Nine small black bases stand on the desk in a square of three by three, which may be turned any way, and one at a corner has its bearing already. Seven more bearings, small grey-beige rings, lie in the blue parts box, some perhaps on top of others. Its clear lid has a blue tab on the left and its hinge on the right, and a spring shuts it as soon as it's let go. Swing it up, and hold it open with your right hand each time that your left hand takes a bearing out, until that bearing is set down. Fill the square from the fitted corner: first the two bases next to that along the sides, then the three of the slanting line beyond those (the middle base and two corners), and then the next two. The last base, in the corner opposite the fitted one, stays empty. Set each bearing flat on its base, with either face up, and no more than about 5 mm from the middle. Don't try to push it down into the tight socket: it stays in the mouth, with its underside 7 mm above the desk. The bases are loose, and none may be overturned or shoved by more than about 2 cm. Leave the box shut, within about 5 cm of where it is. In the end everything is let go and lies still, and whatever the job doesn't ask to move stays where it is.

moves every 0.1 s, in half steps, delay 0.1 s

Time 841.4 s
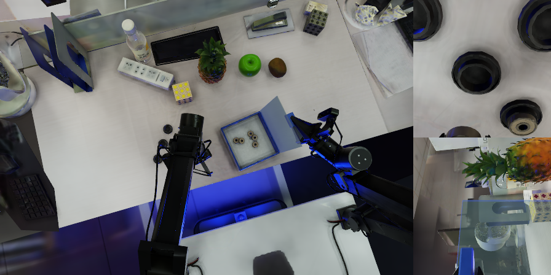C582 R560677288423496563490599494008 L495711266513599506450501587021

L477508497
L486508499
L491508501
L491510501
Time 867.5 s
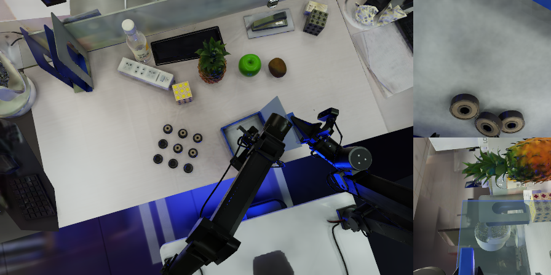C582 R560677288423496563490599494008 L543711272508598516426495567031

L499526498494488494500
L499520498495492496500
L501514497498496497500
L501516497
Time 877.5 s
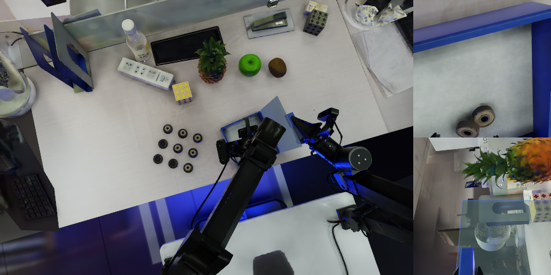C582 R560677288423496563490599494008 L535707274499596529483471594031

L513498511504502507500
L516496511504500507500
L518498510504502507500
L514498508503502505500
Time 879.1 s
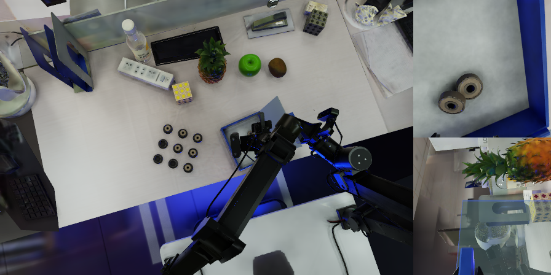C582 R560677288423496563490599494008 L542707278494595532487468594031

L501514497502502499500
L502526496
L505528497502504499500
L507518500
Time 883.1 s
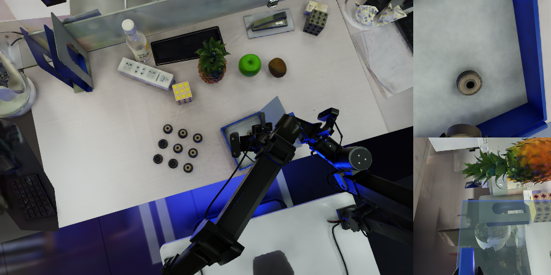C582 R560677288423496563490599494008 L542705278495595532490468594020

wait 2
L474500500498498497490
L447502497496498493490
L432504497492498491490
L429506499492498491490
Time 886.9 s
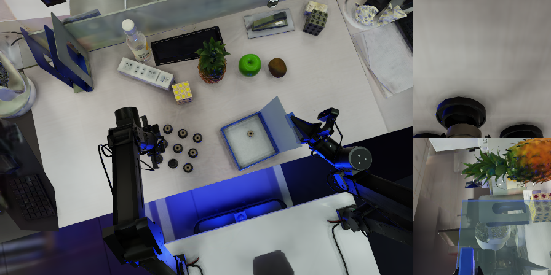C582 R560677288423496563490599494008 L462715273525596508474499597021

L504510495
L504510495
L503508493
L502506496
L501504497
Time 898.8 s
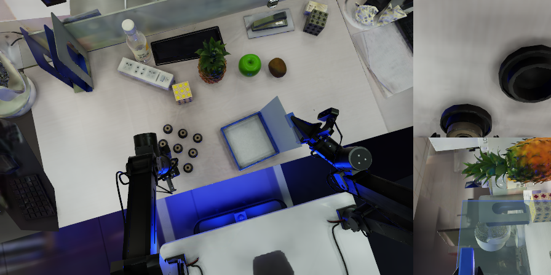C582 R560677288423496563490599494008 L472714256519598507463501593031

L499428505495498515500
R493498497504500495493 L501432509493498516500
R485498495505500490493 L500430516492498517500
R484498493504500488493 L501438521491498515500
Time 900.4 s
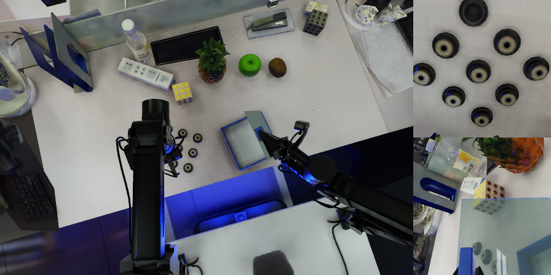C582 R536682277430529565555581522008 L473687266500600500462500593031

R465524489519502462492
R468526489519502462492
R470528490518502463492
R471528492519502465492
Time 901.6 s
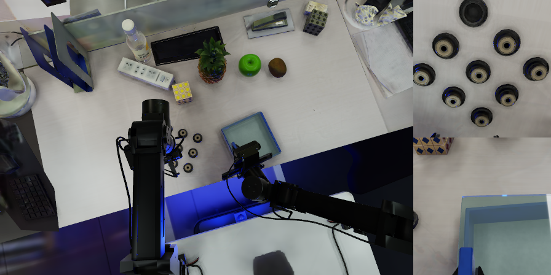C582 R523707270460550577591510541009 L473687266500600500462500593031

R488500507514504492492
R488490507510504501492
R488492507507502503492
R488492507505500504526
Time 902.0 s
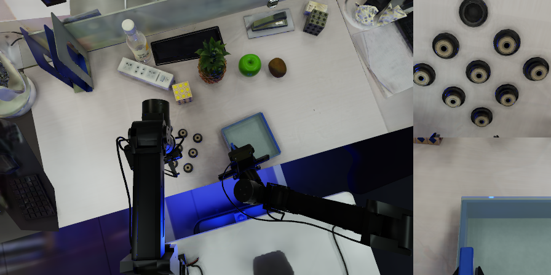C582 R523709270466549580592499539008 L473687266500600500462500593031

R490492506505498504526
R490486506504498507526
R485482502502498511510
R495468489502500511505
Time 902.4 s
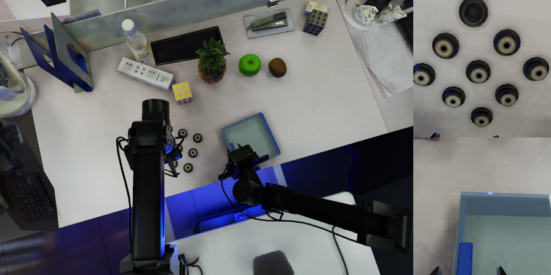C582 R523710270467549581591496540038 L473687266500600500462500593031

R505452474502500511500
R508438463502502511500
R505426469504504514500
R504432479507506515500
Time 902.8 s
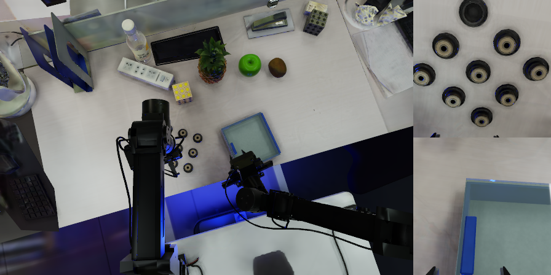C582 R526706262467552579590494542039 L473687266500600500462500593031

R500436488507506515500
R498442492507506515500
R494444494507506515500
R492446498505504516500
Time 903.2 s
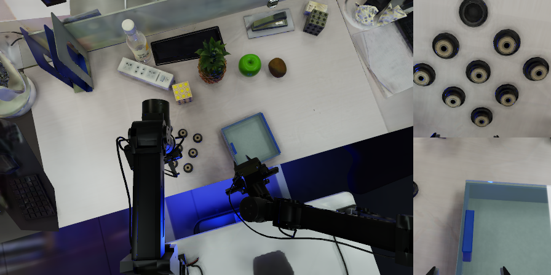C582 R528701259467551579591493542039 L473687266500600500462500593031

R491450501505504516500
R489452502505504516500
R490452499505504516500
R490450499506506517500
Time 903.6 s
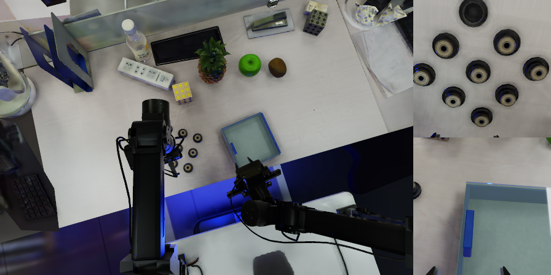C582 R528698257467552579590493542039 L473687266500600500462500593031

R489452502506506517500
R487458506505506516500
R488462507505504516500
R486464508506504517500
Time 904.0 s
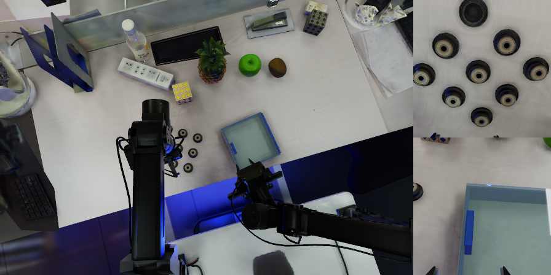C582 R529697257468552579591493542039 L473687266500600500462500593031

R486466508506504517500
R486466508505504516500
R486466508505504516500
R490472506506504513500
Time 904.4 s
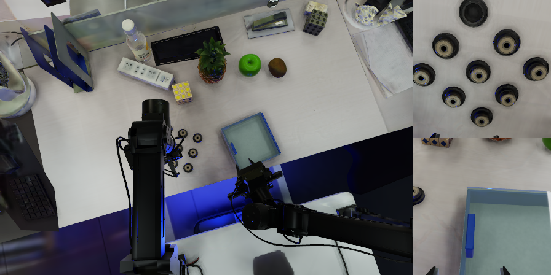C582 R528695257466550580591496541039 L473687266500600500462500593031

R493482504502502508500
R497492502
R497496499
hold
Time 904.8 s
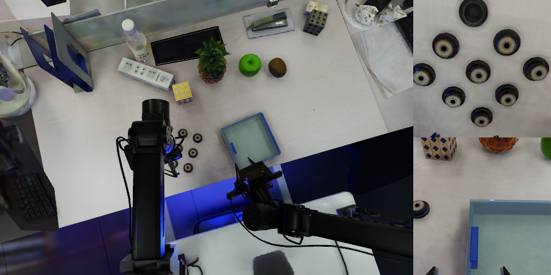C582 R527693258466547581592498540039 L473687266500600500462500593031

hold
hold
hold
hold
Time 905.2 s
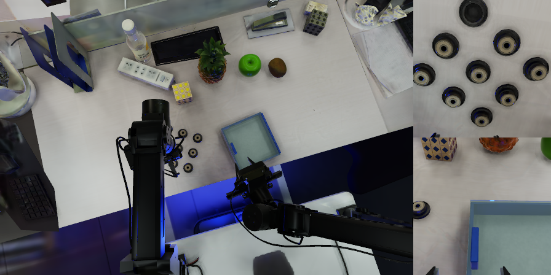C582 R527692258466547581592498540039 L473687266500600500462500593031

hold
hold
hold
hold
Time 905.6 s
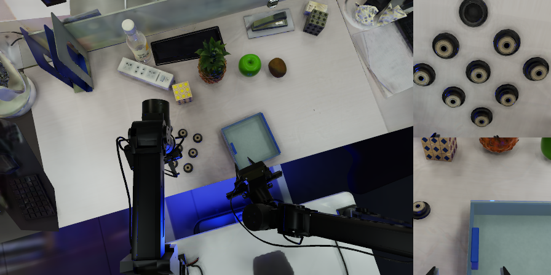C582 R527692258465547581592498540039 L473687266500600500462500593031

hold
hold
hold
hold
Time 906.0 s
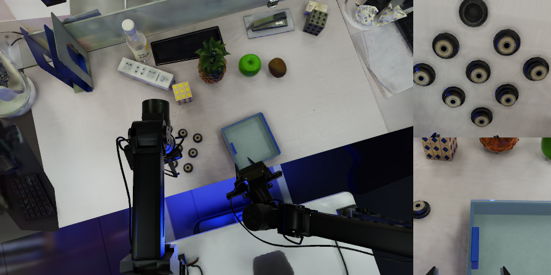C582 R527692257465547581592498540039 L473687266500600500462500593031

done
